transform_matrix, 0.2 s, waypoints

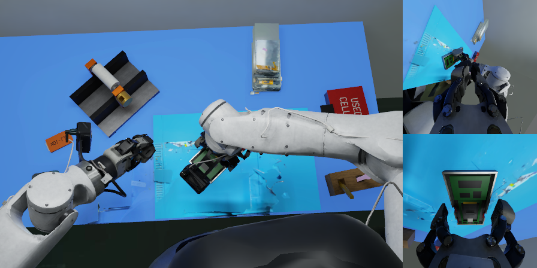R 379 -52 18, -4 6 -100, 82 57 0, 103. L 407 109 181, 48 -72 -51, 41 -34 85, 0. Camera 191 26 1005, 25 -5 -97, -19 -98 0
right matrix: -0.566 0.824 -0.039 0.379 0.822 0.567 0.056 -0.052 0.069 0.000 -0.998 0.018; gripper: 0.103
left matrix: 0.780 0.407 0.475 0.407 0.612 -0.337 -0.715 0.109 -0.131 0.849 -0.512 0.181; gripper: 0.000

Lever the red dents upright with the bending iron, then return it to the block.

right matrix: -0.562 0.826 -0.033 0.381 0.824 0.563 0.056 -0.054 0.065 0.004 -0.998 0.019; gripper: 0.104
left matrix: 0.782 0.405 0.474 0.406 0.611 -0.341 -0.715 0.109 -0.128 0.848 -0.514 0.180
